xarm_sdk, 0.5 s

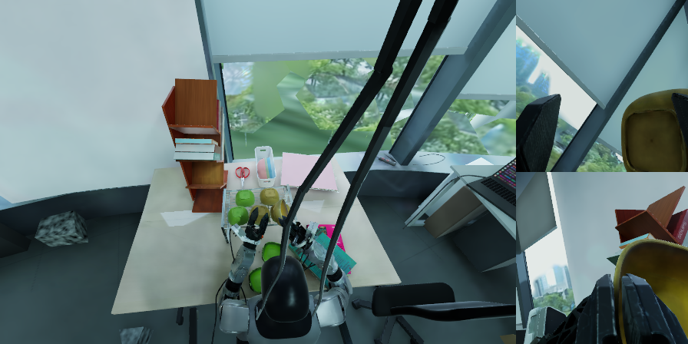R 259 -26 362, 51 66 55, 84 -51 -18, 7. L 306 41 334, 70 -38 60, -71 -43 56, 69. Camera -115 66 1021, 67 -3 -74, -6 -100 -1
right.set_servo_cartesian([258.9, -26.1, 362.4, -18.4, -54.6, -105.8])
right.set_gripper_position(66)
left.set_servo_cartesian([306.5, 40.6, 334.1, 42.8, -35.0, 93.1])
left.set_gripper_position(695)

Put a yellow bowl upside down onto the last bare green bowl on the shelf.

right.set_servo_cartesian([259.4, -11.1, 406.1, -27.7, -42.9, -97.8])
right.set_gripper_position(0)
left.set_servo_cartesian([278.5, 50.6, 348.0, 36.9, -23.6, 87.9])
left.set_gripper_position(699)
